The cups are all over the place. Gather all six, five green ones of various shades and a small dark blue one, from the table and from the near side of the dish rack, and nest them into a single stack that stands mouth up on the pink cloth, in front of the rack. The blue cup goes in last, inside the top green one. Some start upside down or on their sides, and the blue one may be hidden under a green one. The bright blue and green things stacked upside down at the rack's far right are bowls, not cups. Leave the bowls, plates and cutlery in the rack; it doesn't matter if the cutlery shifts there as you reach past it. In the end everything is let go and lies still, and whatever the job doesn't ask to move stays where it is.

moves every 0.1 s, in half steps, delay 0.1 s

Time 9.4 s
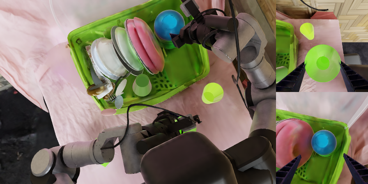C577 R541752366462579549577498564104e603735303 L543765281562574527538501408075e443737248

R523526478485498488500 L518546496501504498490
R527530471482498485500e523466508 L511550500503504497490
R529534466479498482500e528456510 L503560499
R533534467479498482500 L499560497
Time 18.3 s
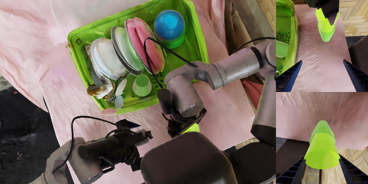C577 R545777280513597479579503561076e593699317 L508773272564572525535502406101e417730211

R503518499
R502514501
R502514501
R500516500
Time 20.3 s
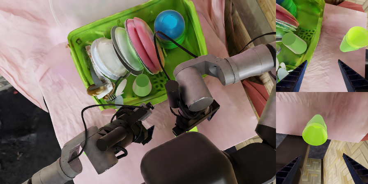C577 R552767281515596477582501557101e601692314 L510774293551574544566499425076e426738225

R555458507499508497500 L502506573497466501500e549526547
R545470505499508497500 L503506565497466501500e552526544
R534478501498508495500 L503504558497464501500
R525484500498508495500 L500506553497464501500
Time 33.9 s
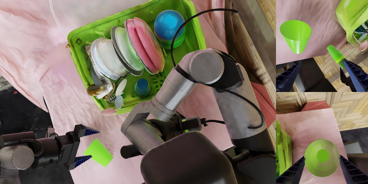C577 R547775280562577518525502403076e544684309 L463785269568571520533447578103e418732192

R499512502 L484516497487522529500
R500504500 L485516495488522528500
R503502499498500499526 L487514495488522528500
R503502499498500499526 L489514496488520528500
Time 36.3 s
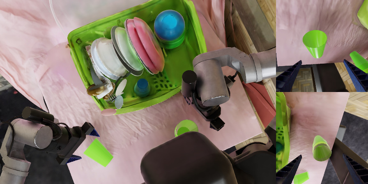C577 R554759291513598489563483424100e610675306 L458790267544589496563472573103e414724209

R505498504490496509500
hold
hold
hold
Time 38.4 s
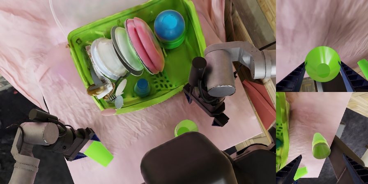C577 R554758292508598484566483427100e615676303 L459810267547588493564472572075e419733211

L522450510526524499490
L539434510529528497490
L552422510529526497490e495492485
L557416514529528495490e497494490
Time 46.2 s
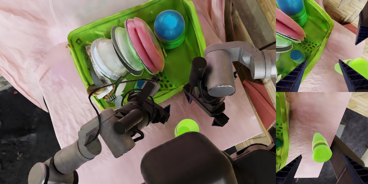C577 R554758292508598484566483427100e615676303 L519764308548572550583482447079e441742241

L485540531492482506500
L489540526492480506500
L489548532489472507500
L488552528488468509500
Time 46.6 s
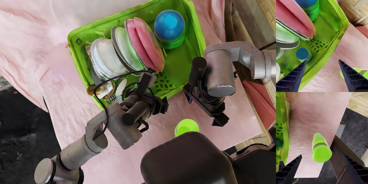C577 R554758292508598484566483427100e615676303 L517772314538577552590482461079e445743243

L485544524490470509500
L493528514494484506500
L489518513494480506500
L484518516493472508500
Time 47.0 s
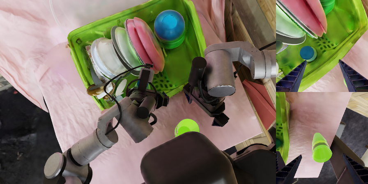C577 R554758292508598484566483427100e615676303 L514780318524582553597485479079e450744246

L492512510496482505500e505478523
L488508509495482507500e501470526
L481506512494474511500
L491504507495482507500
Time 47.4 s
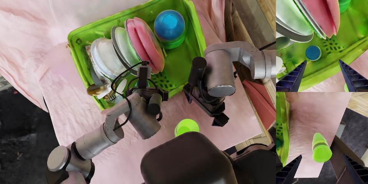C577 R554758292508598484566483427100e615676303 L511782320511585552599489497079e453741251

L492502506498484506500e505472523
L487502508497480508500e505462529
L484500509497480509500
L492500506498488506500
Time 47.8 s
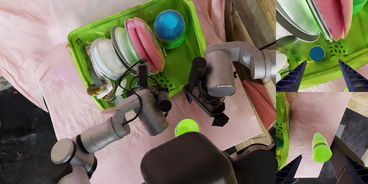C577 R554758292508598484566483427100e615676303 L509783322499586551599494511079e456736256

L494498504498488506500
L490498505497482508500e510460527
L489498507497480508500e510452531
L487496508500486506500
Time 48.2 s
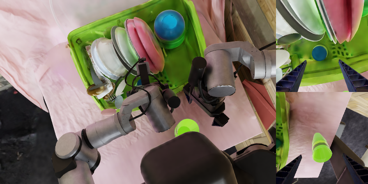C577 R554758292508598484566483427100e615676303 L508783322491587548597498522079e459732259

L495500502499494502500
Le498490506
Le498490506
L497498503
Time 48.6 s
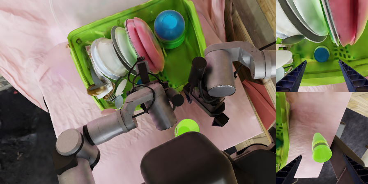C577 R554758292508598484566483427100e615676303 L507783323487587547596500526079e460729261

hold
hold
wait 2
L499508504
L495516507498498499500
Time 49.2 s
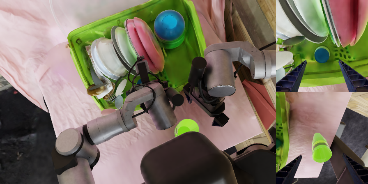C577 R554758292508598484566483427100e615676303 L507783323487587548596500526079e459728261

L494522511e495482507
L494526511496498499500e495478509
L492530512
L495538507
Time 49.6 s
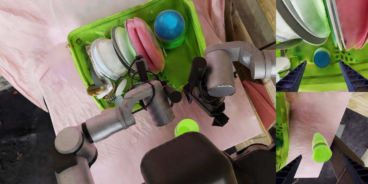C577 R554758292508598484566483427100e615676303 L506788325487588546596500528079e459726262

L499534502
L499526502
L502512501500502500460e498488506
L503506499500502500460e497482508
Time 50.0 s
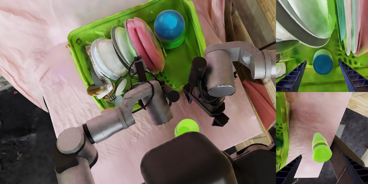C577 R554758292508598484566483427100e615676303 L505794326487588545596500528073e459728262

L497498503501500503465
L500500500500500500484
L501484496500500500484
L503468492500500500484
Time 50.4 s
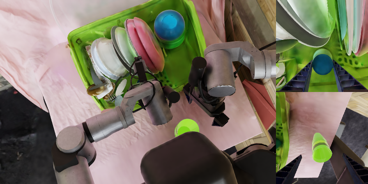C577 R554758292508598484566483427100e615676303 L505794326487588546596500528048e459725262

L505446493
L505436491
L501434492499498491490
L494440492500496483490e458460498
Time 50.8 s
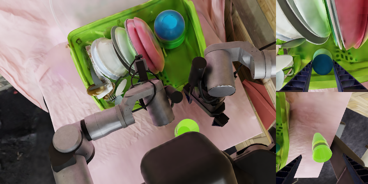C577 R554758292508598484566483427100e615676303 L506783324487589545596499528048e457721263

R485496499491508501500 L484440484500496477490e437464486
R472492501483518505500 L482438472499496472490
R475494504485516505500 L488450474498496476490
R473494503486514504500 L493458466499496478490
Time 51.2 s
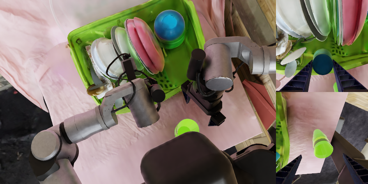C577 R551757292505597477561479424100e614676304 L503772320501590543594484532048e445716260

R464492500483516505500 L494456451498496476490
R461490503483518505500 L492454446498496476490e441486462
R456488504479522505500 L494462451497494471490e442494454
R449486505476524507500 L497468454497492467490
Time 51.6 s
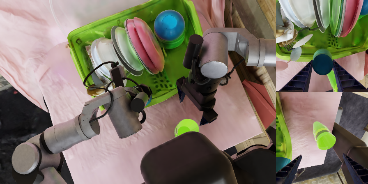C577 R544755291498594465553471420100e611678306 L501763310515590542588469535048e435715252

R447488507475526506500 L497474454496492464490
R449488505474526508500 L499474455496492463490
R456490505474526508500 L499476455496492463490
R466492505476524507500 L500478458497492467490
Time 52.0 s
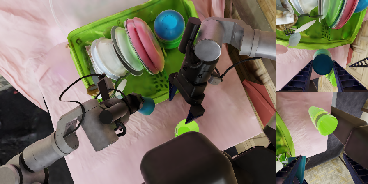C577 R534752292485585450540459418100e608681309 L501757301535584540575449541048e425719240

R480496503486514504500 L499486472498496480490
R489498502486516504500 L501492485497496478490
R487496500479522505500 L502492488497494467490
R488498504475526506500 L498496489496490464490
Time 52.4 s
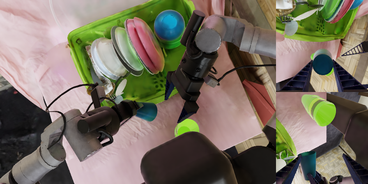C577 R529751292475577441531449420100e609683309 L501754295550577540562436545048e420723229

R486498504474526508500 L498496489496490464490
R488498504475526506500 L500494487494492464490e503546437
R488498504475526506500 L498496489494490464490e509546438
R488498504475526506500 L499494491496490463490
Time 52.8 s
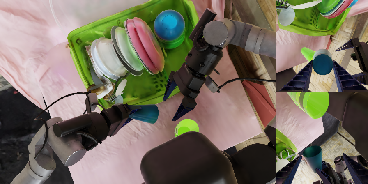C577 R526749292459563434520436426100e612687308 L501753293566563541542424550048e418731216

R490498503475526506500 L500496489496490464490
R495500502486514504500 L499498496495494477490
R495500502486514504500 L499498496497496480490
R488496504481520506500e518524491 L500494494497494471490
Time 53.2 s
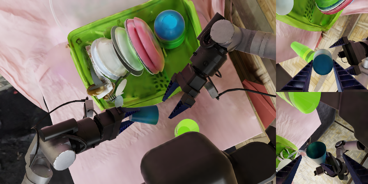C577 R524749293447552433512426434100e615689307 L501752291576549543522419554048e421738206

R494500504486516504500e515522493 L500498494495494477490
R497500501495506502500 L498498495495494477490
L500492494498492470490
L499498496497492478490
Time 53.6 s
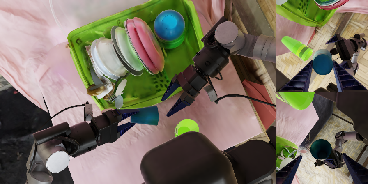C577 R523749294441546434509422438100e618692306 L502751289582536545505417556048e424742200

L499500497496498492490
hold
hold
hold
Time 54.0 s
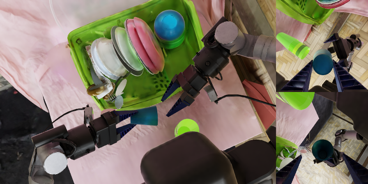C577 R523749294441545434509422438100e618692306 L502751289583531546499418557048e426745197

hold
R490504492
R480508484
R469512474497500501500
R464516470
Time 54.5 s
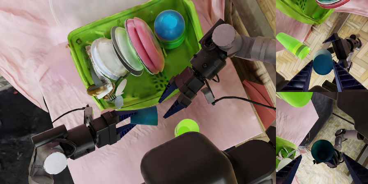C577 R520749292440545434509422438100e617693306 L502751289583531546499418557048e426745197

R471514475500502500500
R481510483
R491506490500500500460e500516500
R498504495500498500460e502518501
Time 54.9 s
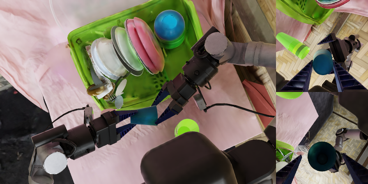C577 R514752288439545435509422438094e615695307 L502751289583531546499418557048e426745197

R499500497500498500460
R500500500500500500479
R500500500500500500484 L500500500502498501532
R500500500500500500484 L500500500502498501532
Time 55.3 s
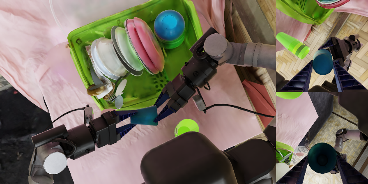C577 R514752287439545434509422439065e615697307 L502751289583531546499418557051e426745196

R500500500500500500484 L487498495500500500524
L474494491500500500505
R508500501501502485490 L467494491
R516500502502502469490 L469496491
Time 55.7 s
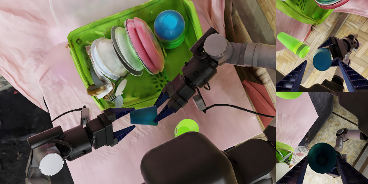C577 R514752287440546434507421439065e616696307 L498750288583531546499418557078e425744195

R530488498504502465490 L473496493
R539478493504502465490 L479496493
R544476490506502466490 L489498496
R542474489505502468490 L496502499
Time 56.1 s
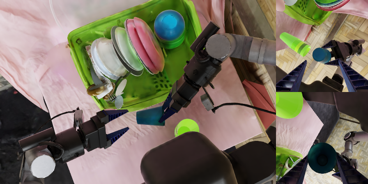C577 R521749287452560436485423438065e616688306 L494748286583531547499418557078e424742192

R525484494503500480490
R518490496503500480490
R523490495502502469490
R521490495506502466490
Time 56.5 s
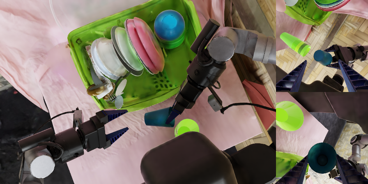C577 R527746285464570438469428437065e616683305 L494749286583531547499418557078e424742192

R514492496506500466490
R512494496504500465490
R511494500504502465490
R513494500504502465490
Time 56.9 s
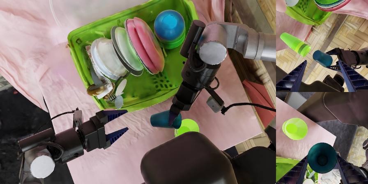C577 R530745284482578440451440437065e610680308 L494749286583531547499418557078e424742192

R510494501504502465490e454500522
R510494501505502468490e453500519
R509492499504502470490
R506496500503502480490
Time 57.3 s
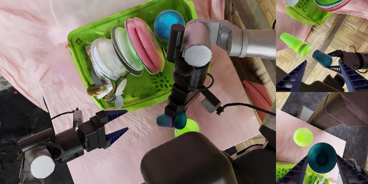C577 R533744283501582442436456437065e600679312 L494749286583531547499418557078e424742192

R506498502503502480490
R510496501502502469490
R506496500503500480490
hold
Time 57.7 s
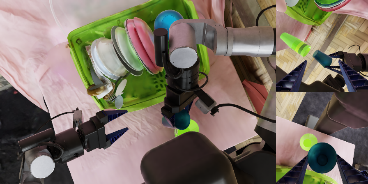C577 R535743283515581443429469437065e592678314 L494749286583531547499418557078e424742192

hold
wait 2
R513500494499500485490
R528500487498500470490
R539514480497498465490
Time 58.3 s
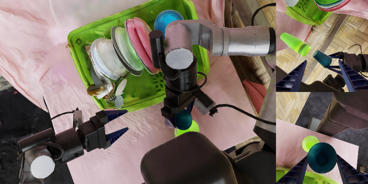C577 R537743283522580443426475437065e589677315 L494749286583531547499418557078e424742192

R546528478497498467490
R540538482495498466490e456496504
R530540487496498464490e440496502
R512546496497498473490
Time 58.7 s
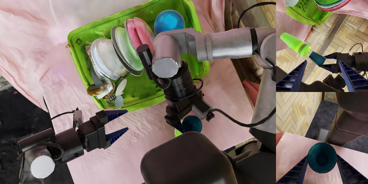C577 R545748279541570442423492436065e581678316 L494749286583531547499418557078e424742192

R504552499496498482490
R502554501497500490490
R500552500e478514503
R500532500e485500499
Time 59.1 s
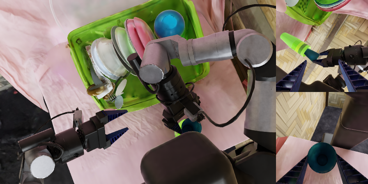C577 R546759278549564441423499436065e573682317 L494749286583531547499418557078e424742192

R502524501
R498526499
R501526498
R501522498
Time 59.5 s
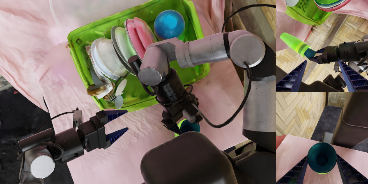C577 R546764278549564441423499436065e570684317 L494749286583531547499418557078e424742192

R500520500
R500518500
R500514500
R500514500
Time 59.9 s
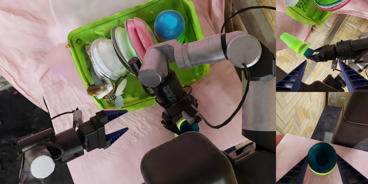C577 R546767278549564441423499436065e570686318 L494749286583531547499418557078e424742192

R500516500
R500516500
R500510500500500500526
R500504500500500500526
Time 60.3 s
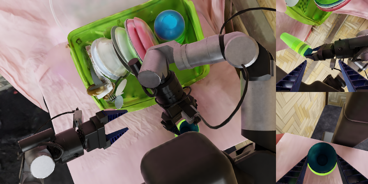C577 R546770278549564441423499436067e569687318 L494749286583531547499418557078e424742192

R500502500500500500520e504512501
Re504512501
hold
hold
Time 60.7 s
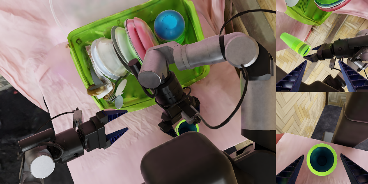C577 R546770278549564441423499436089e569688318 L494749286583531547499418557078e424742192

hold
R497484503
R494468506
R487442512
R483424517
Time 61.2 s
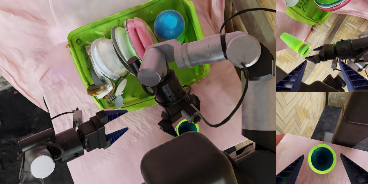C577 R545766279549564441423499436089e570686318 L494749286583531547499418557078e424742192

R477420522
R477426522
R481444519e486462486
R485462514e485468488
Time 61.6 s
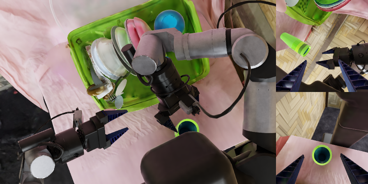C577 R542751283549564440423499436089e569680316 L494749286583531547499418557078e424742192

R495482507
R499494502
hold
hold
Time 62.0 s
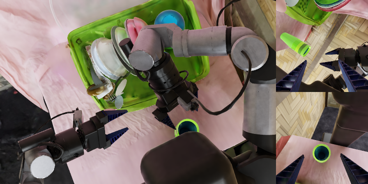C577 R540747284549564441423499436089e568676315 L494749286583531547499418557078e424742192

hold
hold
hold
hold
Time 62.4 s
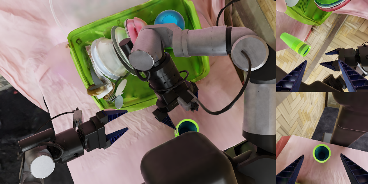C577 R540747284549564441423499436089e568676315 L494749286583531547499418557078e424742192

hold
hold
hold
hold
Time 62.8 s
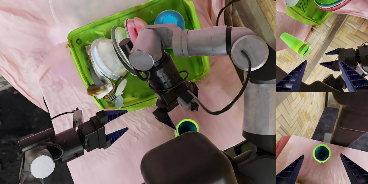C577 R540747284549564441423499436089e568676315 L494749286583531547499418557078e424742192

hold
hold
hold
hold
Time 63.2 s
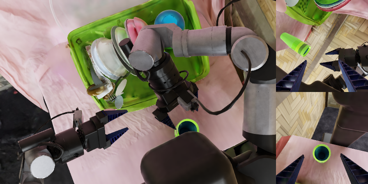C577 R540747284549564441423499436089e568676315 L494749286583531547499418557078e424742192

done
